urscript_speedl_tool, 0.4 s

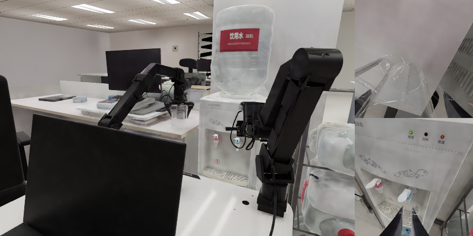R 272 260 820, 13 29 95, 99 -1 -13, 10. L 11 302 1194, 2 99 12, 99 -1 -16, 87. Camera 374, 0 25 97, 100 0 0

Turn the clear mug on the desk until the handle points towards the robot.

speedl(in_tool([0.000, 0.000, 0.000, 0.00, 0.00, 0.00]), a=5) # right
rq_move(229) # right
speedl(in_tool([0.003, 0.000, -0.004, 0.00, -0.12, 0.00]), a=5) # left
rq_move(1) # left
